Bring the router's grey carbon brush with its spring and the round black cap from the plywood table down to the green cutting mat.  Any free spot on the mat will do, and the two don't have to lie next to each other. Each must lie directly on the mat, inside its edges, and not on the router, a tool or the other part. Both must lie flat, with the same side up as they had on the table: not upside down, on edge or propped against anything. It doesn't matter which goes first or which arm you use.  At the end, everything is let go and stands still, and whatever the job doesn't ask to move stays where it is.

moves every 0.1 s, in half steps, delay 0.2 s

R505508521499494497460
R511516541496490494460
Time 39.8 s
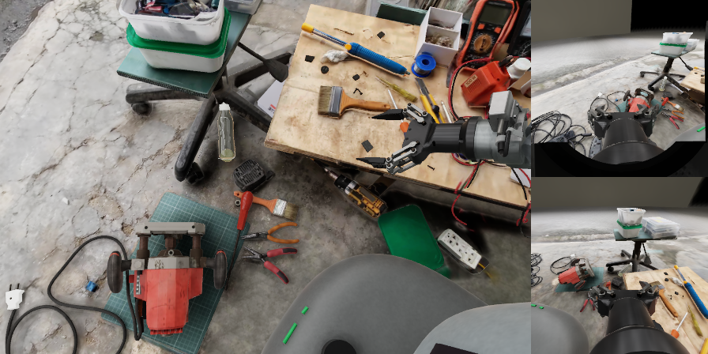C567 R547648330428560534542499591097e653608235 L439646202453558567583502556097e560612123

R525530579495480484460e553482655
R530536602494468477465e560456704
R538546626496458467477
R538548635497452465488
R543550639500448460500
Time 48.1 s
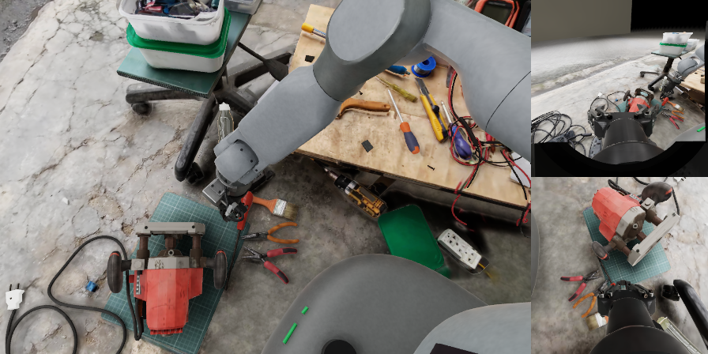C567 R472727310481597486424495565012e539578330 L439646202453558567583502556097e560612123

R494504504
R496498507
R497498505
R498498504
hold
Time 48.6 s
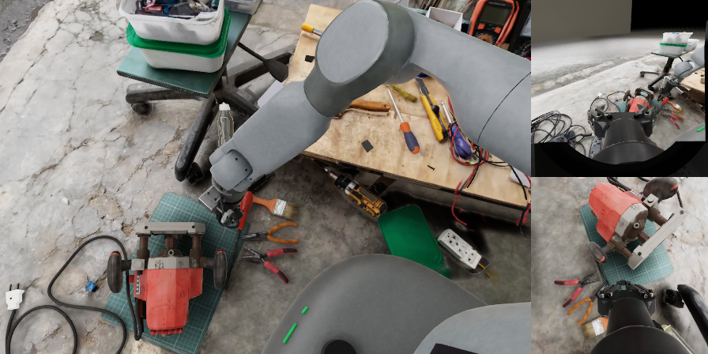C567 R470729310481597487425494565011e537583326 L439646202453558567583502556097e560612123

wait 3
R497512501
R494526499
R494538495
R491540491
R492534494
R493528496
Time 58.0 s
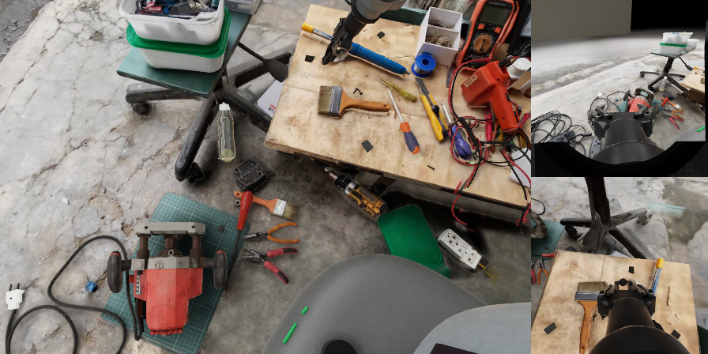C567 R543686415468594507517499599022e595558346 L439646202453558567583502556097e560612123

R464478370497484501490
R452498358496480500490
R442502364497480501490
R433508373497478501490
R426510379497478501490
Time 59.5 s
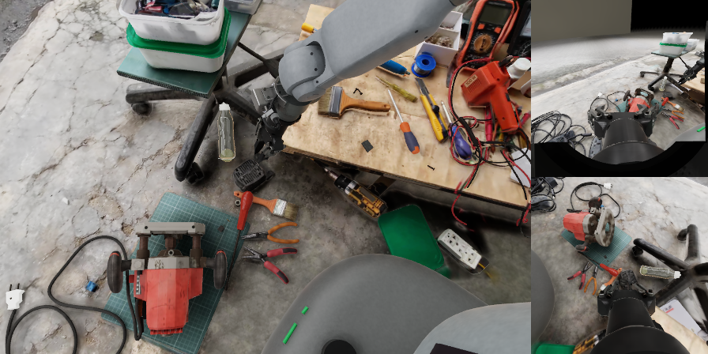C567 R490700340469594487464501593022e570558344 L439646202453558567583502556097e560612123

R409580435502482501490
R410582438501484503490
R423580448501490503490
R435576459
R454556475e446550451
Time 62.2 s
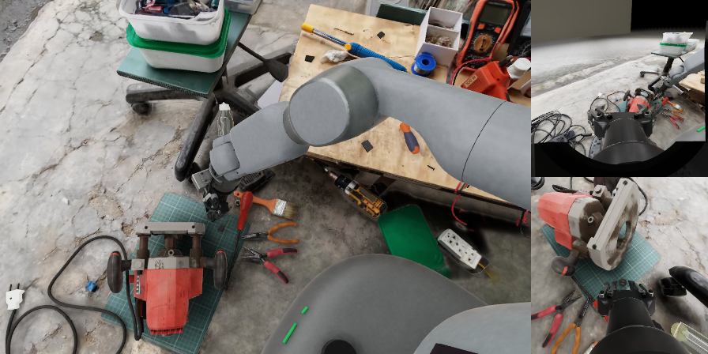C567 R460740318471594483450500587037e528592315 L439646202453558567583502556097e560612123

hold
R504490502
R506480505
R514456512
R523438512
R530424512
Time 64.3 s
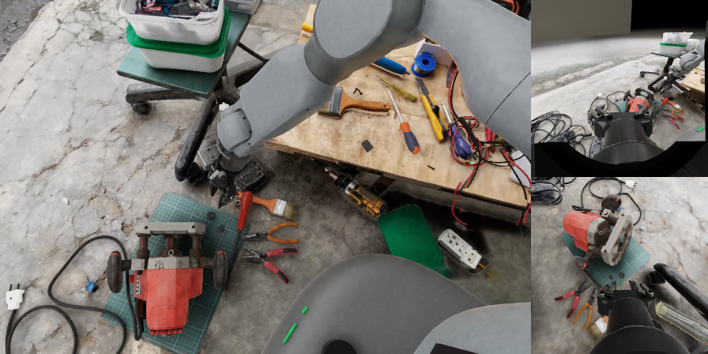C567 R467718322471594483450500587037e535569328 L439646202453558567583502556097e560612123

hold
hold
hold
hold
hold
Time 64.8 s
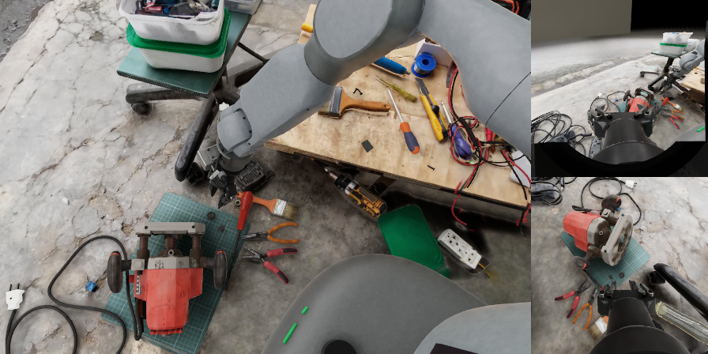C567 R467718322471594483450500587037e535569328 L439646202453558567583502556097e560612123

done
